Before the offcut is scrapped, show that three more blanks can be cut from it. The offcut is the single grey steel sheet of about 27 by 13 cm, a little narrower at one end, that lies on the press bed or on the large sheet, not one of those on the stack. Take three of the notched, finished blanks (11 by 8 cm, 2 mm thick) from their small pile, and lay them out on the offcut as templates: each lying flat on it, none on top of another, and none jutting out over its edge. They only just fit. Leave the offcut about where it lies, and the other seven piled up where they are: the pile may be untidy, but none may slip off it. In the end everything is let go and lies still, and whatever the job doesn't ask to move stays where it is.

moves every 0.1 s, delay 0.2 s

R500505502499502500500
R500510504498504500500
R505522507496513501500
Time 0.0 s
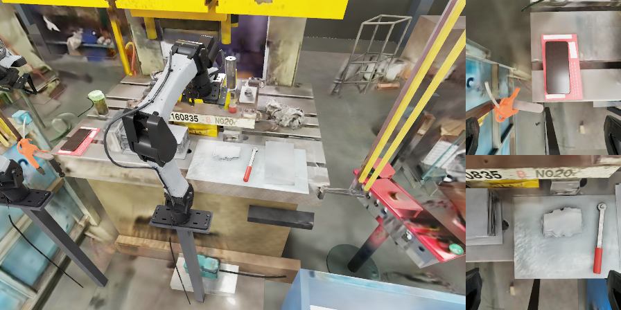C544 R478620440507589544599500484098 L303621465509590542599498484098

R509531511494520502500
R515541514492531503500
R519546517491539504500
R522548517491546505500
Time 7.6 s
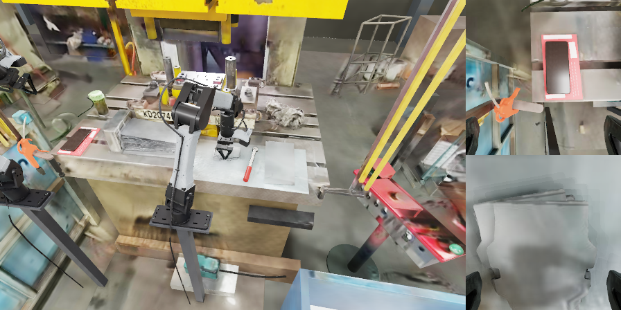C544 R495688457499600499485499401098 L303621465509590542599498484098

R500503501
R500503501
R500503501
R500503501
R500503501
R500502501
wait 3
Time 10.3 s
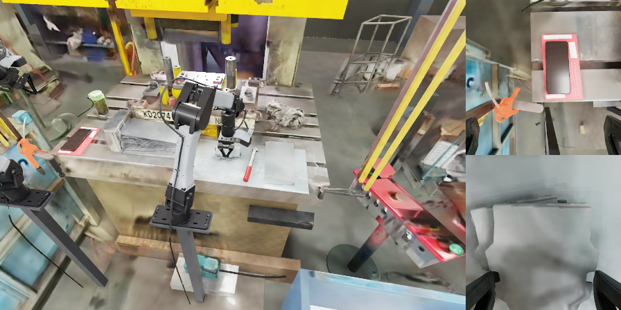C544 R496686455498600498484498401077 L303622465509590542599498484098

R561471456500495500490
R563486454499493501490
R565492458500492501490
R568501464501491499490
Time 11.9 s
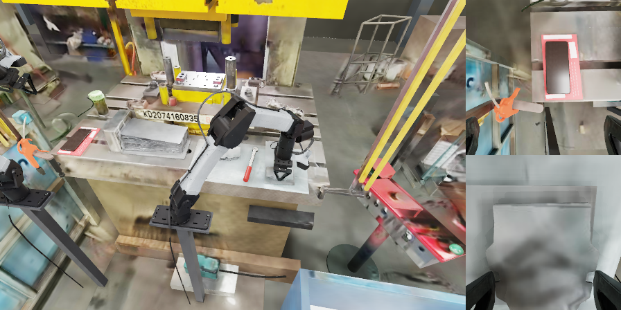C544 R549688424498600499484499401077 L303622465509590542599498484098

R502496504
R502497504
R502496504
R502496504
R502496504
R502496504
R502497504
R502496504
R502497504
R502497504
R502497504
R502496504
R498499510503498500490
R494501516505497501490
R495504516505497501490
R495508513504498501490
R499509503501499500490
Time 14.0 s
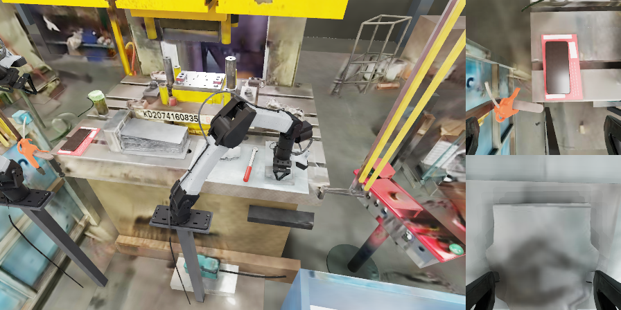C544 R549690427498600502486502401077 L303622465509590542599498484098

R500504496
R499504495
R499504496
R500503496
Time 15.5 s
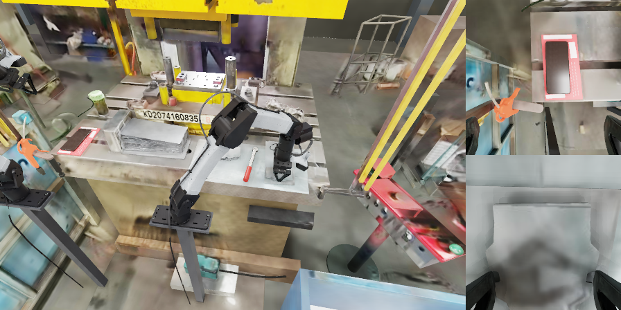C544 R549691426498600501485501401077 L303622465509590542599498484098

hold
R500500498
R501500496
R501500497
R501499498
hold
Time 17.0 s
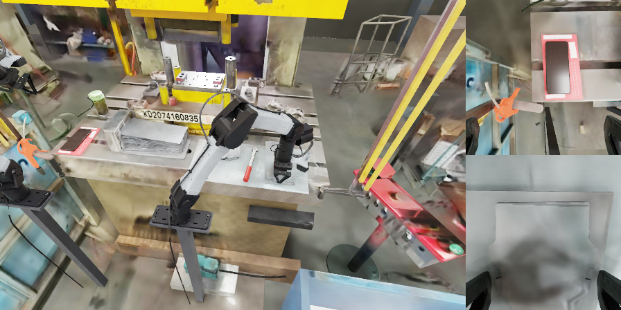C544 R550691425498600500484500401083 L303622465509590542599498484098

R500488502501499499500
R501477504501499497500
R495466506501499497500
R491456508502499497500
R474447514502499497516
R456443521501499498516
R438451532501499498509
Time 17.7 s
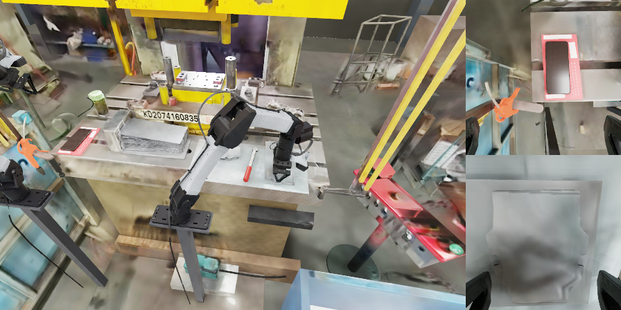C544 R548687424497600500485499401087 L303622465509590542599498484098

R427463537
R423477539501502500500
R426485539502504500500
R428491539502506499500
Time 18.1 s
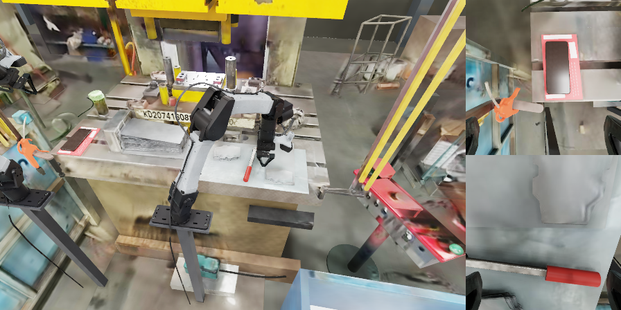C544 R529674435499600501490500400098 L303622465509590542599498484098

R430493542503507499500
R438505541502506499500
R445516538501505499500
R469520525501506499500
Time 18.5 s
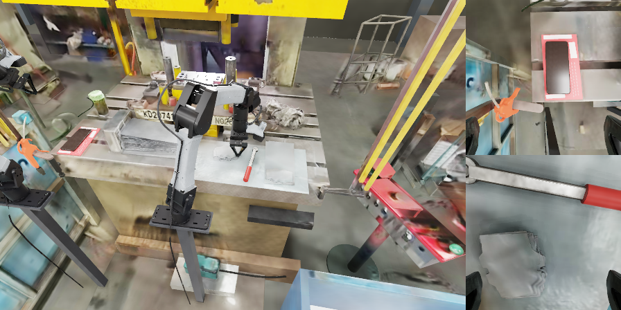C544 R504674448498600499492499400098 L303622465509590542599498484098

R488522516501507500500
R503518506501508500500
R509513502501507499500
R508508501501506499500
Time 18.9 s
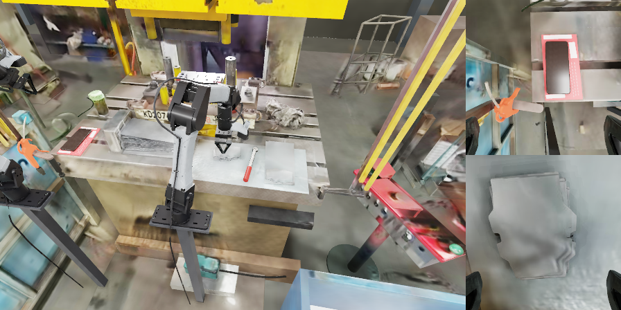C544 R492679456498600499491498400098 L303622465509590542599498484098

R506506501501504499500
R503505501
R502503500
R502502500
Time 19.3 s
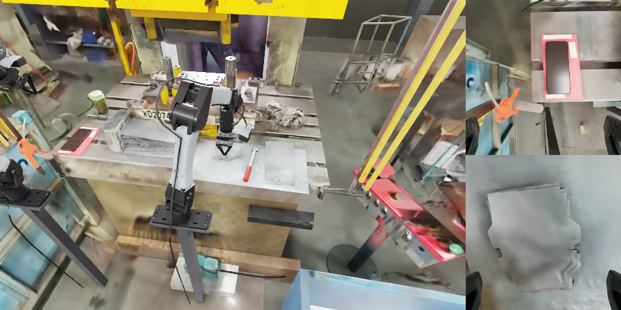C544 R494682456499600500486500401098 L303622465509590542599498484098

R502502500
R502502500
R502502500
R502501500
R502501500
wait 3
R504500504501497499500
R506500508502493499500
R505505507501490500500
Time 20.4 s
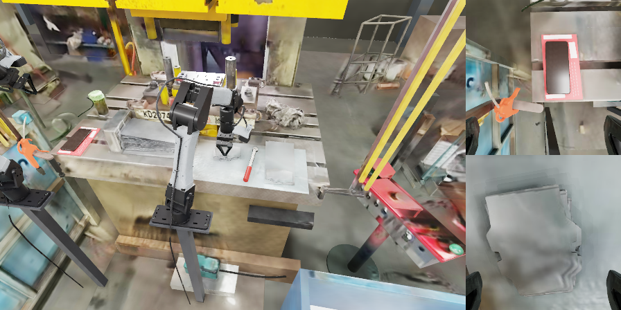C544 R495682456499600500485500401098 L303622465509590542599498484098

R504509505500488500500
R502507505501488500500
R502505505501489500500
R501503505502491500500
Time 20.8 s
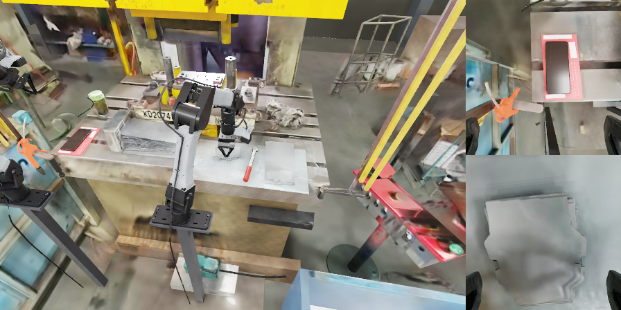C544 R496685457498600498491498400098 L303622465509590542599498484098

R501504503501492500500
R500504503501494500500
R500505502501495500500
R499505501500496500500
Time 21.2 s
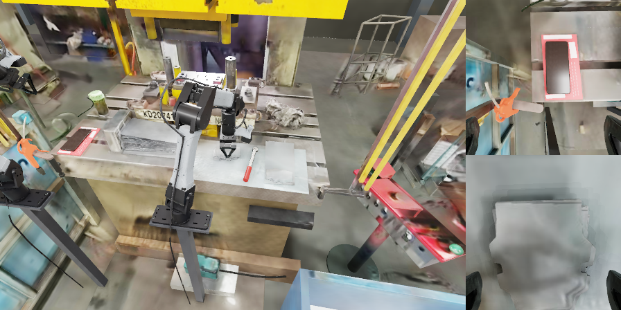C544 R496687458499600499498499400098 L303622465509590542599498484098

R499505500500496500500
R499505500500498501500
R499505499
R498505499
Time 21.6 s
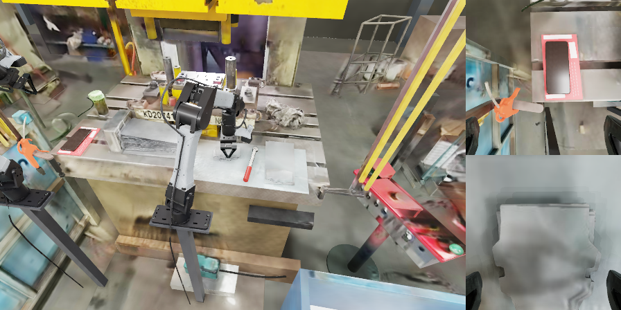C544 R496687458499600500500500400098 L303622465509590542599498484098

R498505499500500501500
R498504500
R498504500
R498503500
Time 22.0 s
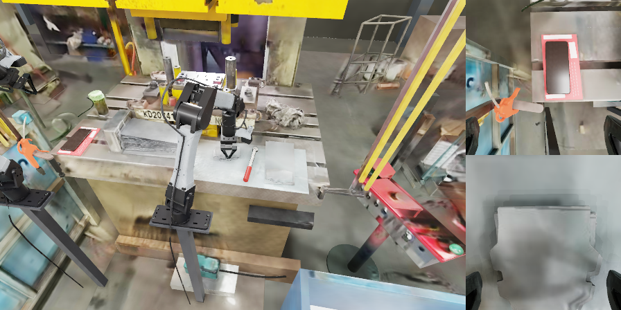C544 R497688458499600500500500400098 L303622465509590542599498484098

R498502499
R498502499
R498502499
R498502499
R498502499
R498502499
R498501499
R498501500
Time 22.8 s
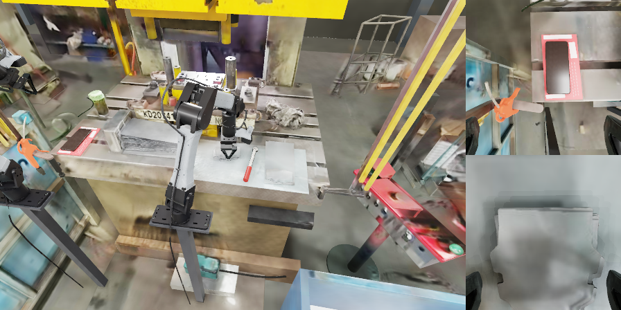C544 R497689458499600500500500400098 L303622465509590542599498484098

hold
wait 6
R499500500500500500476
R499500500500500500476
R499500500500500500487
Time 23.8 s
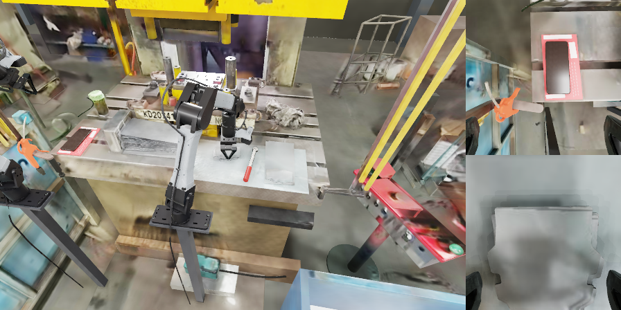C544 R496689458499600500500500400093 L303622465509590542599498484098

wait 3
R500500500500500500506
hold
R500499500500500500490
hold
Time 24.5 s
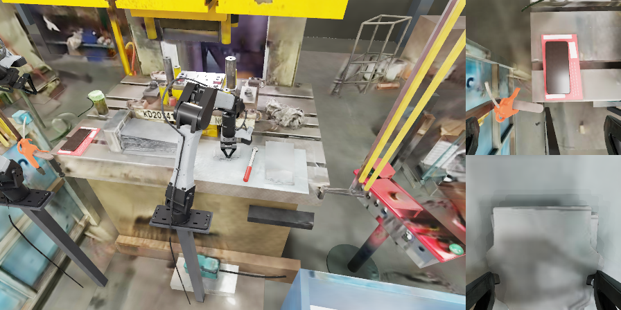C544 R496689458499600500500500400078 L303622465509590542599498484098

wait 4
R501490501501500499490
R501480502502500499490
R503470500
R506460498
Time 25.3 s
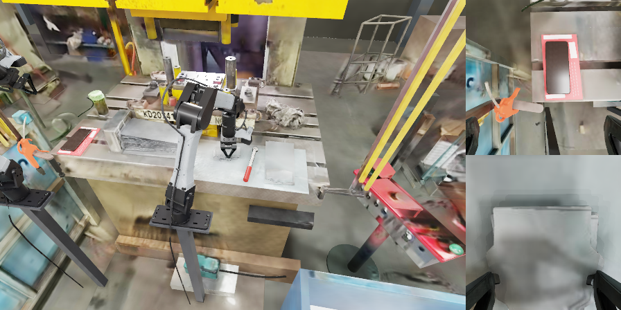C544 R496689458498600500500500400078 L303622465509590542599498484098

R522454494502501499490
R538451488502502499490
R558458481501503499490
R568467477500503499490
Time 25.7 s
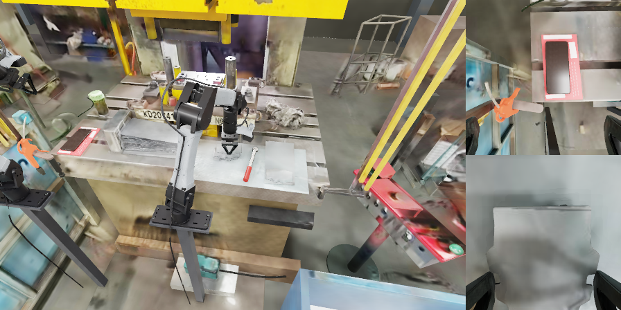C544 R499683457498600499499499400078 L303622465509590542599498484098

R572483476499502501490
R572497476498501502490
R569507481499500503490
R566510486502500504490
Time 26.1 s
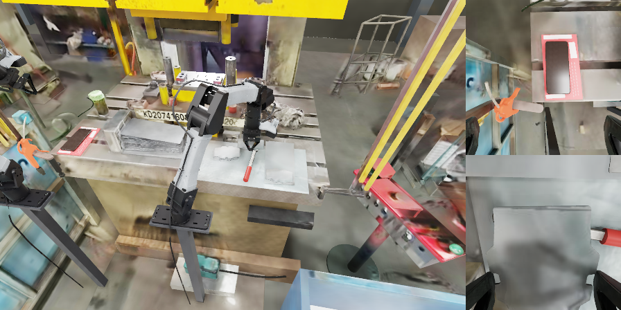C544 R524674451500600502489502401078 L303622465509590542599498484098

R554513493503498503490
R542516496502497502490
R525516498500496500490
R516514502500496498490
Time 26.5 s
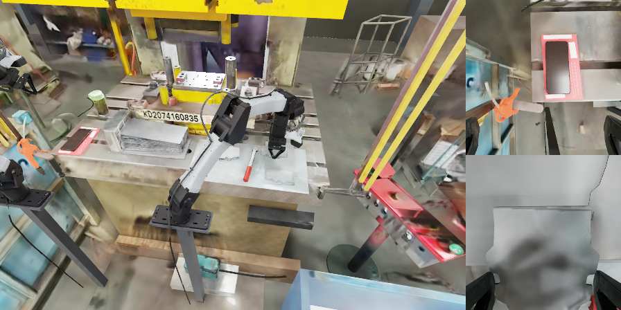C544 R547680446498600502484502401078 L303622465509590542599498484098

R507510502500498498490
R506507502500500498490
R505506501
R504506500499501499490
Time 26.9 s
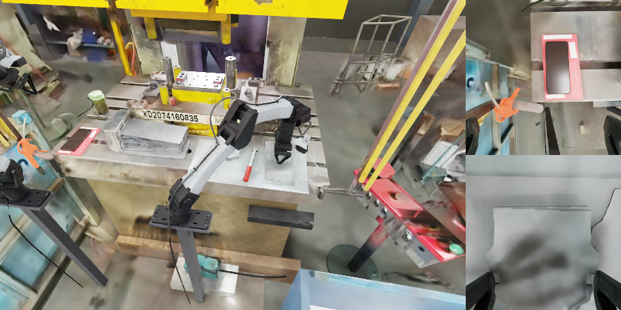C544 R552685445496600502485501401078 L303622465509590542599498484098

R504504499
R503502500
R503501500
R503500500
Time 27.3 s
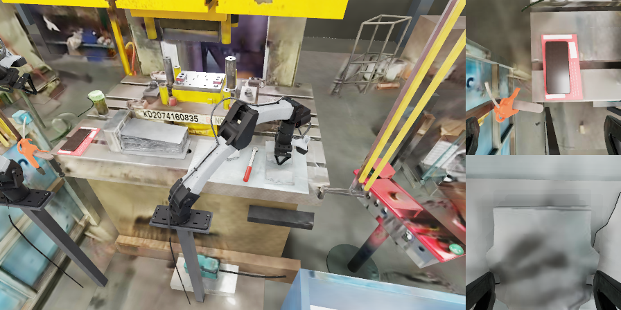C544 R552687445496600502485501401078 L303622465509590542599498484098

R503500499
R503500499
R503500499
R503500499
R503500499
R503500499
R503500499
R502500499
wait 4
R498504504499499499490
R495508509499497500490
R495510510
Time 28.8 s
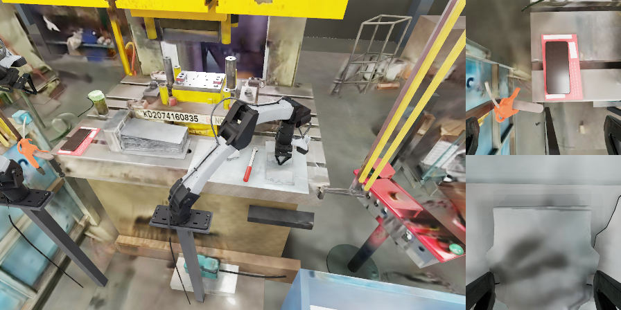C544 R553687445497600501485501401077 L303622465509590542599498484098

R496511510
R500509504501499500490
R504507498501501499490
R504505497
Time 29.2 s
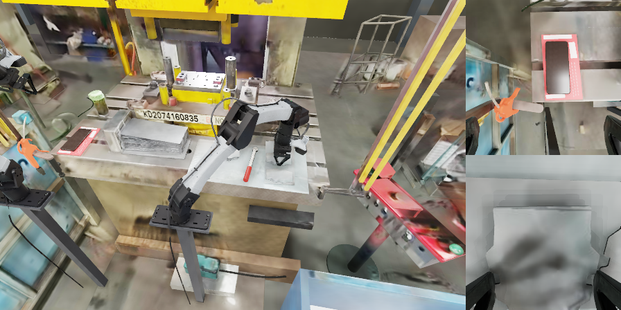C544 R552690447497600500486500401077 L303622465509590542599498484098

R504502499
R505498500
R504497500
R503497499
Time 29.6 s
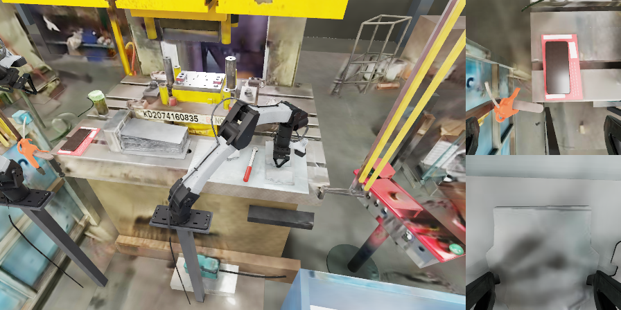C544 R552692447497600500486500401077 L303622465509590542599498484098

R502497499
R502497500
R501497499
R501497499
R501497500
R501497499
R501497499
R501497499
R501497499
R501497499
R501497499
R501497499
R502497498
R503496498
R503496498
R503496498
R503496498
R503496498
R503496498
R503496499
R503496499
R502496499
R501496501
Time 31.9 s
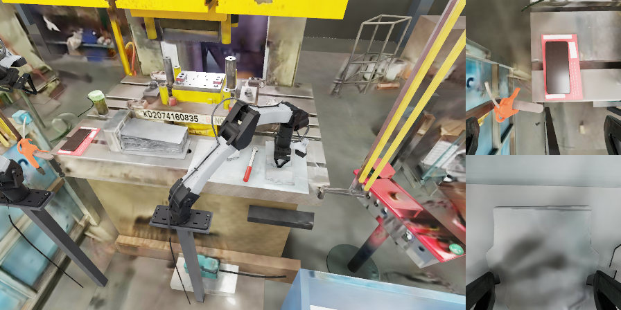C544 R553692446498600501485500401077 L303622465509590542599498484098

R500496503
R499496503
R500496503
R500497503
R499496504
R499495504
R499495504
R498495504
R498495504
R499495504
R499495504
R499495504
R499495504
R499495504
R499495503
R500496502
R500496502
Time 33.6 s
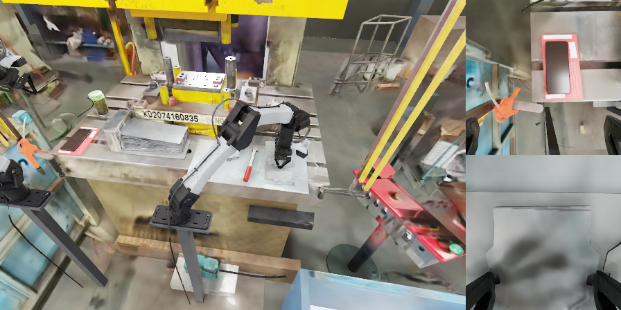C544 R553692445498600501484500401077 L303622465509590542599498484098

R500497502
R501496502
R501496502
R501496502
R500497502
R500498502
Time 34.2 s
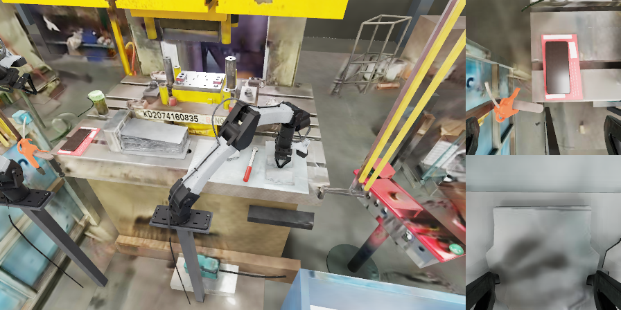C544 R553692445498600501484500401077 L303622465509590542599498484098

R500498502
R500498502
R500497502
R500498502
R500498502
R500498502
R500498502
R500498502
R499497504
R498497506500499500490
R498497505
R498498505
R496502503
R496503502
